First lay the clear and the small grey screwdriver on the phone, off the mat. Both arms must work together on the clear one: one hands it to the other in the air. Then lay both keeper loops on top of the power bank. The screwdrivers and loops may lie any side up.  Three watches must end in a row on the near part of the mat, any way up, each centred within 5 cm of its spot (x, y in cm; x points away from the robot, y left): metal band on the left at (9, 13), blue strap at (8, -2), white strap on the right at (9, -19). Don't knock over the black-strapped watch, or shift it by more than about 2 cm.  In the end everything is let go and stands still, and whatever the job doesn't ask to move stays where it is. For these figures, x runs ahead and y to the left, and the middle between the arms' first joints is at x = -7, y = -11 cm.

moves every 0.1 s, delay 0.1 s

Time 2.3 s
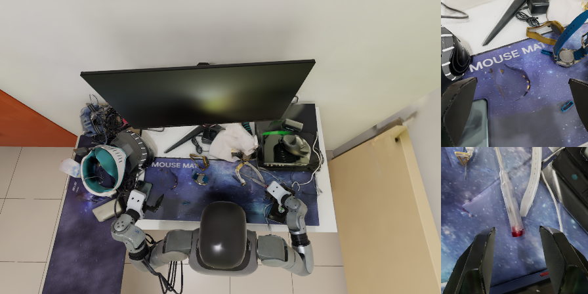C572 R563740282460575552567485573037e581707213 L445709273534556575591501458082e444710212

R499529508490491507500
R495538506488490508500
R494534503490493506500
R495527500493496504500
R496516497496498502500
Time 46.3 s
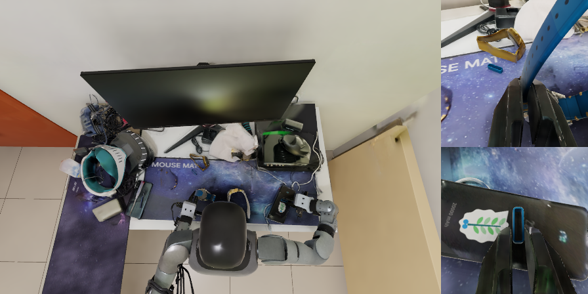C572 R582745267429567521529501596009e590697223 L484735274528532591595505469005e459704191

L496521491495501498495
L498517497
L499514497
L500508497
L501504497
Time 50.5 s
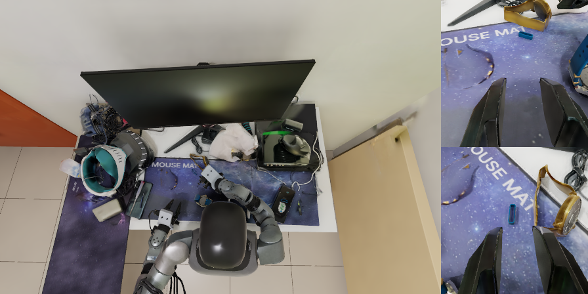C572 R487738295437562547564508577024e551717251 L463738265531538587594501467029e451691190

R490513505500506490500
R493503501502502495500
R495497500503499499500
R493494498503498501500
R492494498503497501500
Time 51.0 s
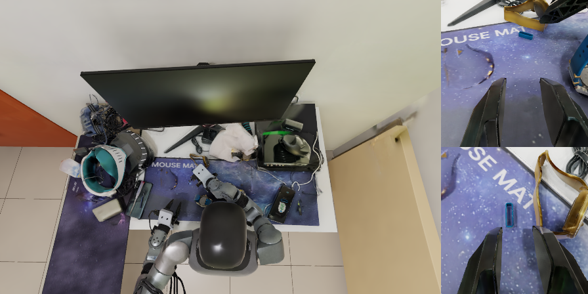C572 R485743297449570550571502570024e541716252 L463738265531538587594501467029e451691190

R492493497503497501500
R493494498502498501500
R495495499
R498497500
hold
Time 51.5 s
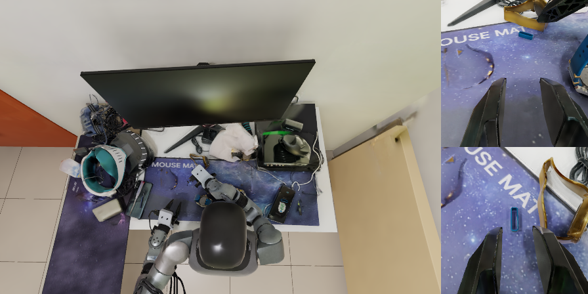C572 R483742297447568550570501572024e541716252 L463738265531538587594501467029e451691190

hold
hold
hold
R495509503
R490518507
R487528511
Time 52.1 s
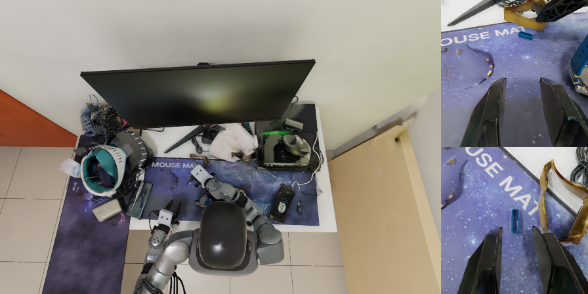C572 R482743297447568550570501572024e540716252 L463738265531538587594501467029e451691190

R488532512500501499500
R492526510
R495519507
R498511504
R499505502
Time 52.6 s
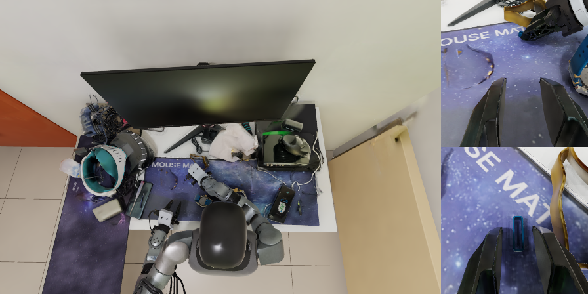C572 R478753301448569551570501571024e537714253 L463738265531538587594501467029e451691190

hold
hold
hold
R501501500500500500475 L500500500500500500508
R501501500500500500475 L500500500500500500508
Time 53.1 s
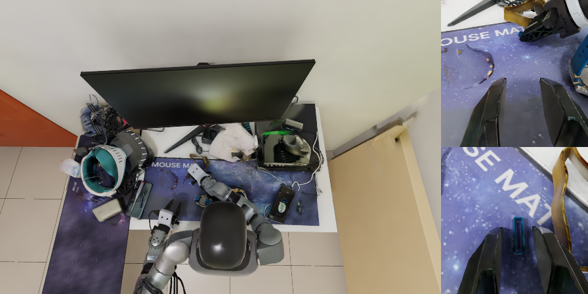C572 R477754301448568551570500571018e537714253 L463738265531538587594501467031e451691190

R500501500500500500488 L500500500500500500505
R501501500500500500492
R501501500500500500492
R501501500500500500492
R503487502501499500492 L502487511501499498500
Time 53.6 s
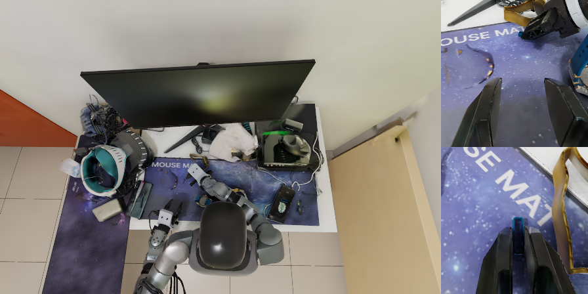C572 R477754301447568551570501571009e537714254 L463738265531538587594501467037e450691190

R505474504 L505475522501499497500
R516457503501496503492 L509460538504498494500
R524448500502494506492 L510452547506497491500
R541455493503491509492 L512450554512496487500
R546463485504489512492 L512451556514495484500
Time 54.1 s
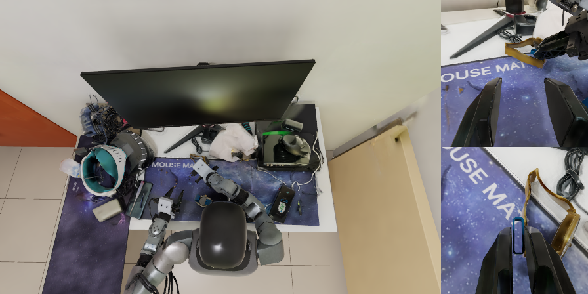C572 R485741303444566551567499574009e546713255 L467724280532528590594496467037e444693197

R555475480504489514492 L510463555515493483500
R555479476505488515492 L511475553514493483500
R552480474506487517492 L513501548502492488500
R556485474506487514492 L517519544491492493500
R557486474506486511492 L527532526478495501500
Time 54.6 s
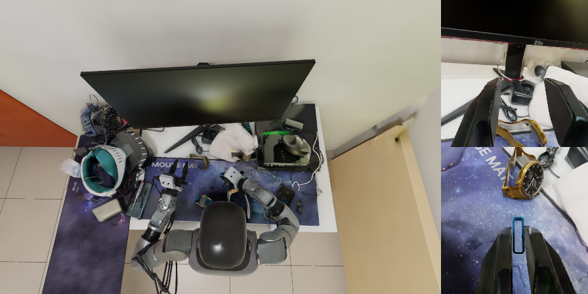C572 R513737293427555541554509584009e575711242 L472709304526502596595481474037e441709217

R561489474506486507492e529476452 L532535511472497505500e508513544
R564492474505487502492e520476459 L534536497468500509500e508507542
R567495472505487498492 L532532492468501509500
R568497471505486493492 L525537491465503510500
R567499469504486491492 L520540492462503510500
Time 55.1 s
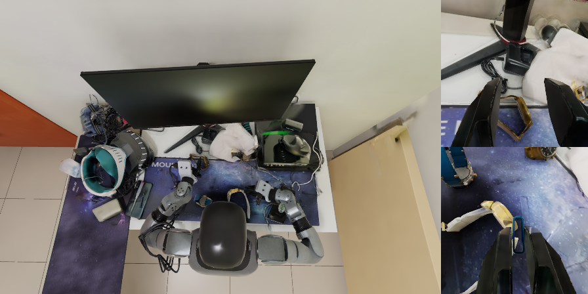C572 R539736277417550524534511593009e588700222 L485721309521541589597479487037e444714237

R568503467505485488492 L512541495466502509500
R569505464505484487492 L508537496471501506500
R561509468505486487492 L502524498483500504500
R554511471504488488492 L501509501493500502500e509503507
R540512479503491491492 Le507505502
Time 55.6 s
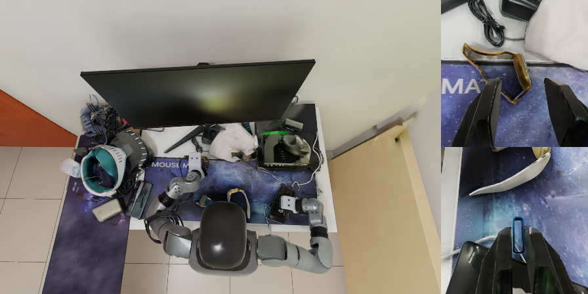C572 R565740262421561507511503599009e590694217 L489735307517575564598484492037e449713251

R529512485502494493492e502498509 L500496504
R518510492501497496492e503496510 L497495506
R512509493500498498492 L499495505
R507505498 L499495505
R507502499 L499497503
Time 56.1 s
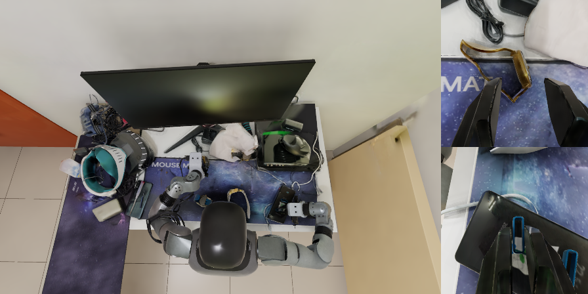C572 R573745257425566500500500600009e590695220 L490735307517575563598484492037e450714251

R506499499 L500498502
R506498500
R505498500
R505498501
R505498502
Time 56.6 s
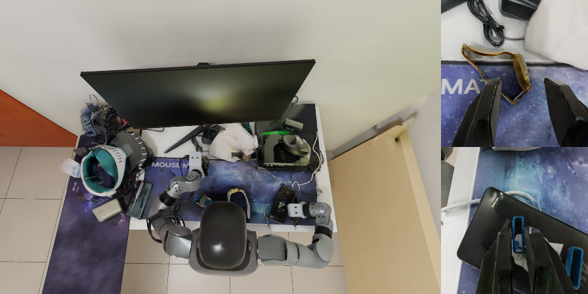C572 R573745256425566500500500600009e590696220 L489735308517575564598484492037e450714251

R504498502
R502499501
hold
hold
hold
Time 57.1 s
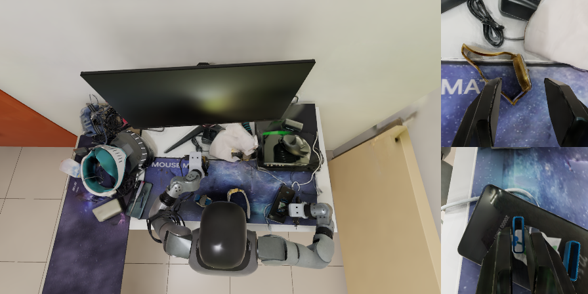C572 R574745256425566501502500600009e590695220 L490735308517575564598484492037e451714251

R500500500500500500522
R500500500500500500522
R500500500500500500516
hold
hold
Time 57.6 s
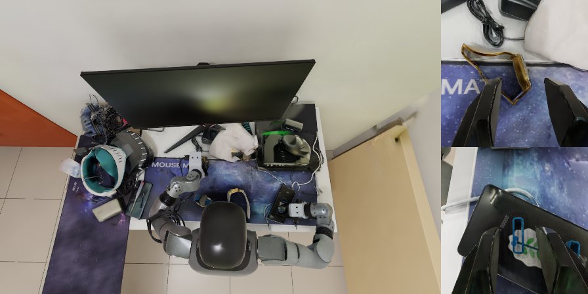C572 R574745256425566501502500600029e590695220 L490735308517575564598484492037e451714251

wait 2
R504491500499504500500 L502511505499502500500
R509481500499508500500 L505522509499503500500
R507481500499519501500 L507531512499504500500
R502486502499529502500 L507534511499503500500
R497491502500533503500e500465475 L505527509
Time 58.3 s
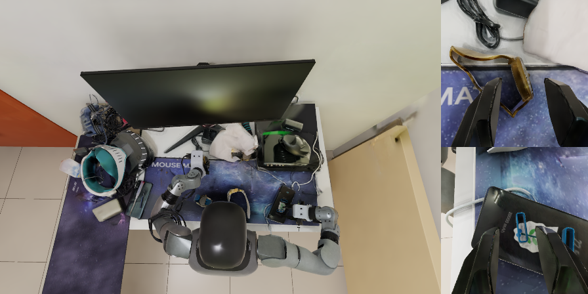C572 R577741254427567510517503599029e591688215 L491742311520575563598483490037e452715252

R495491505503533502500e497466477 L503519506
R494485505505529501500 L502510503
R494478505505525500500 L502504501
R496468507506521499500 L503501500
R497462508506518500500 L503500500
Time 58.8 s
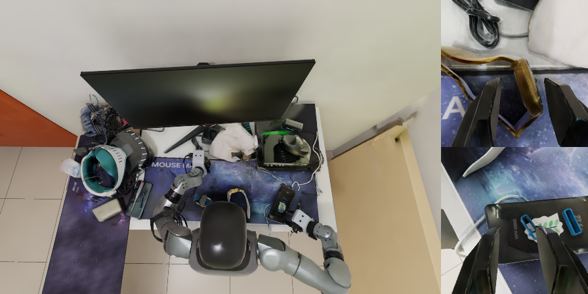C572 R576736251438567540558505582029e589672205 L491748313519575563598484489037e454716252

R499462508506515499500 L502500499
R501466506505512499500 L502500499
R501478505503507499500
R502489503502503499500
R502497501
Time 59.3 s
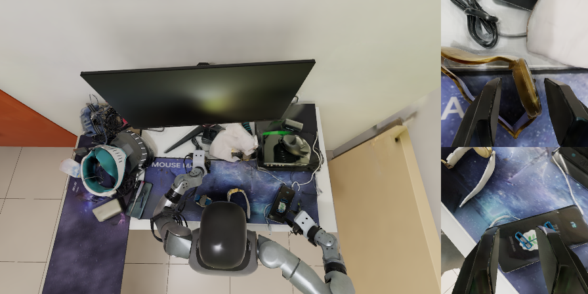C572 R575723253446565554571501571029e584661199 L492748313520575563598483489037e454716252

R503500498
R503501498
R503501498
R503501498
R502501498
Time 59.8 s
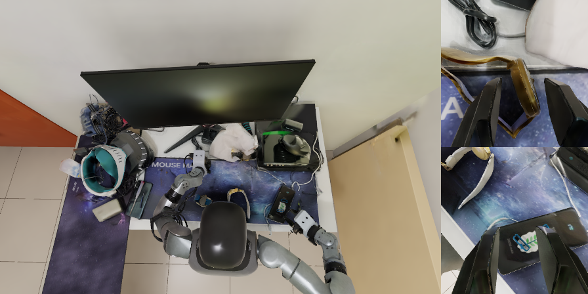C572 R575722253446565554571500570029e584661198 L492748313520575563598483489037e454716252

R502501498
hold
hold
L500500500500501500463
L500500500500501500463
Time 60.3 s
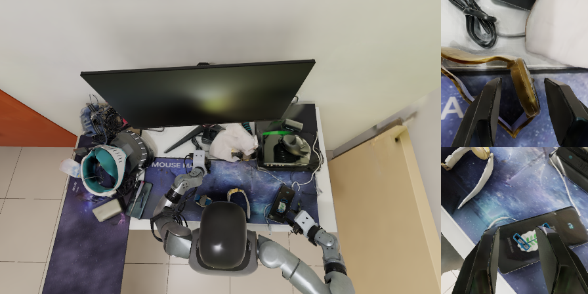C572 R575722253447565554571500570029e584661198 L492748313520575563598483489030e454716252

L500501500500500501477
L499501500500500501486
L499501500500500501486
L499501500500500501486
L498487500
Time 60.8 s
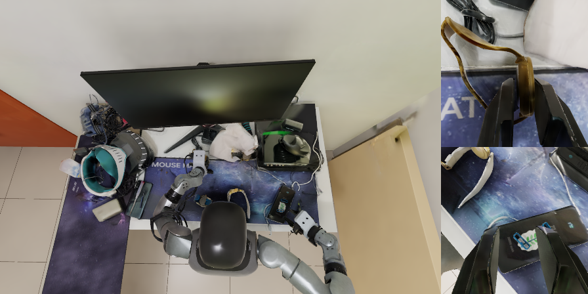C572 R575722253447565554571500570029e584661198 L493748313521575563598483488015e454716252

L498473499501501501490
L494451495505504496490
L491436493510506492490
L485447488515507490490
L487463483518509487490e479502461
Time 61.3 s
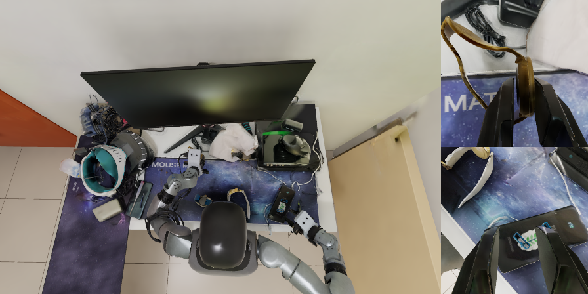C572 R575722253447565554571500570029e584661198 L488734311523571566597484484015e449712250

L484477485519508487490e484507450
L481478490521506489490
L479485489519506491490
L478487488518505491490
L476492482515506493490
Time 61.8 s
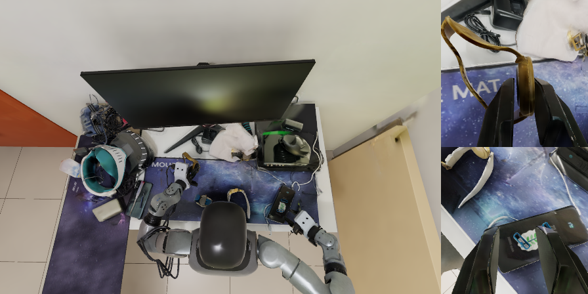C572 R575722253447565554571500570029e584661198 L481731300542553574591473468015e442712228

L474495477513506494490
L469502464504506501490
L465506455497506506490
L464511447488506513490
L467513445484506517490
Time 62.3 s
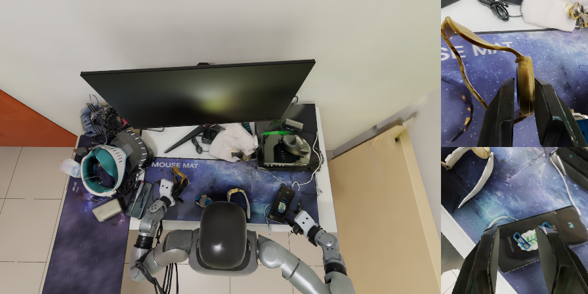C572 R575722253447565554571500570029e584661198 L468736283548553570588471461015e441703207

L473516454486505516490
L478519462489504513490
L486518477494503508490
L490517485497502505490
L496514491
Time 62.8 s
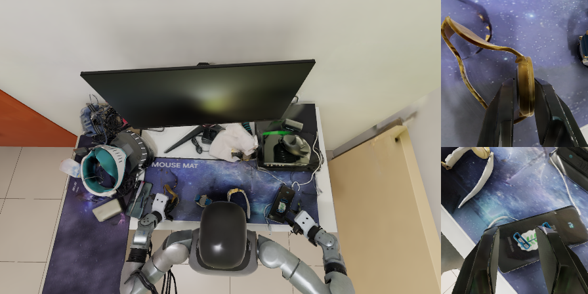C572 R575722253447565554571500570029e584661198 L459744265540573555590481460015e442692198

L497512494
L499507496
L499503497
L499501497
L499501497
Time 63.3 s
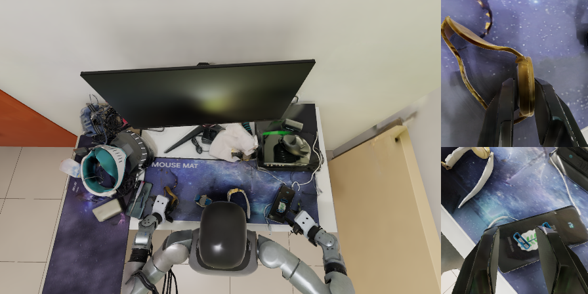C572 R575722253447565554571500570029e584661198 L458748264540574555589482459015e442693198

L499501497
L499501497
L499501497
L499501497
L499501498
hold
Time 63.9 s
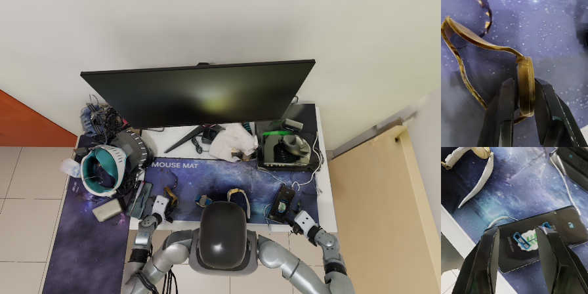C572 R575722253447565554571500570029e584661198 L458748264540573555589482459015e443693198

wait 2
L499500499499500500516
L499500499499500500516
L500500499499500500513
L501498502
L501498502
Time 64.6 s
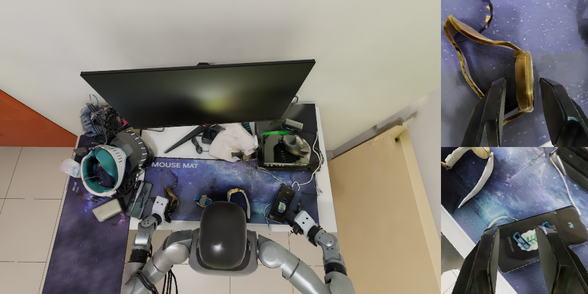C572 R575722253447565554571500570029e584661198 L457748263539575554590481460029e443693198

L501498502
L501499502
L498490500
L495480499
L497475514501498502500
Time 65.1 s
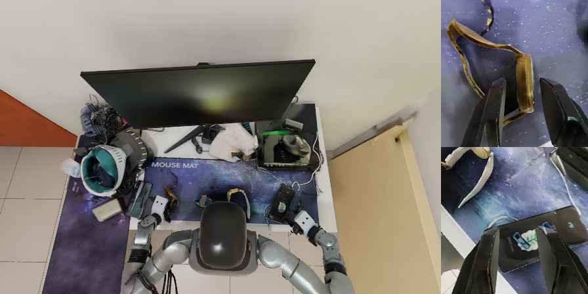C572 R575722253447565554571500570029e584661198 L457747263539574554590482460029e442692198

L501476530502497503500
L504484532501499501500
L505492523498501497500
L501499511497500497500
L499501504
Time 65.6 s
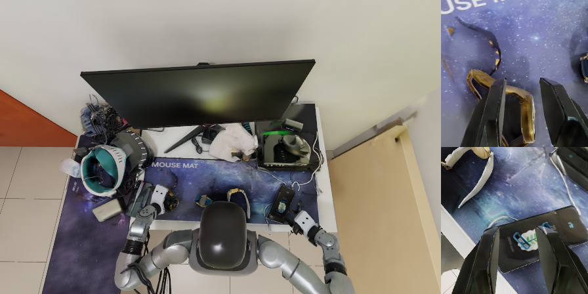C572 R575722253447565554571500570029e584661198 L458738274539574555589483458029e437691205

L499503498
L499502500
hold
hold
hold
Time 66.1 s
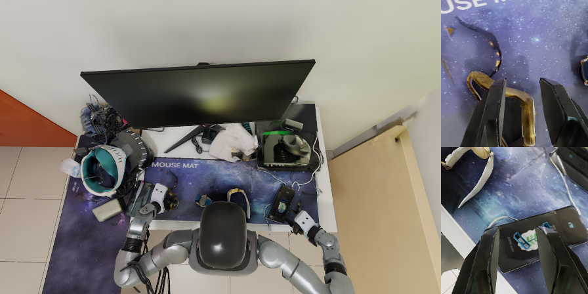C572 R575722253447565554571500570029e584661198 L458739274540574554589482459029e436692207

hold
hold
hold
hold
hold
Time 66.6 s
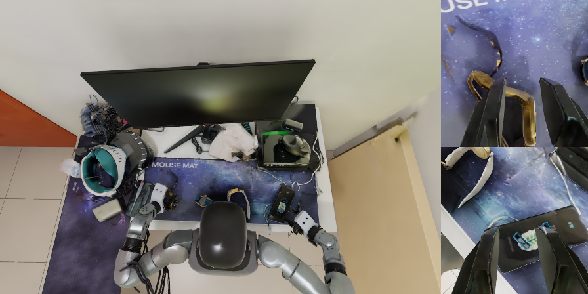C572 R575722253447565554571500570029e584661198 L458739274540574554590481460029e436692207

hold
hold
hold
hold
hold
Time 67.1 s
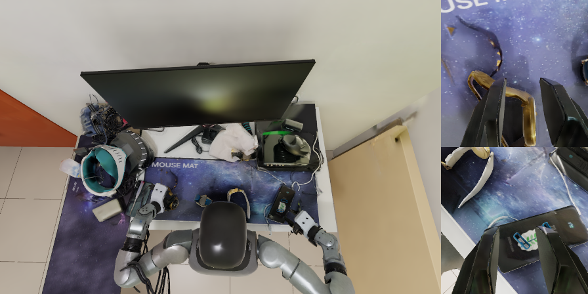C572 R575722253447565554571500570029e584661198 L458739274540574554590481460029e436692207

hold
hold
hold
hold
hold
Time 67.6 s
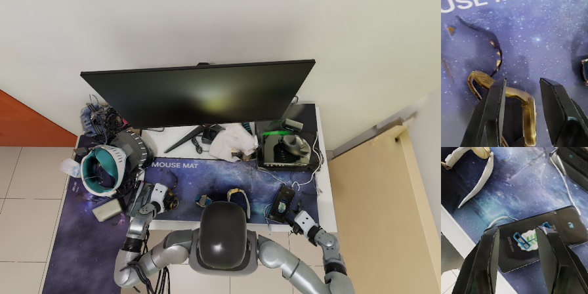C572 R575722253447565554571500570029e584661198 L458739274540574554590481460029e436692207

done
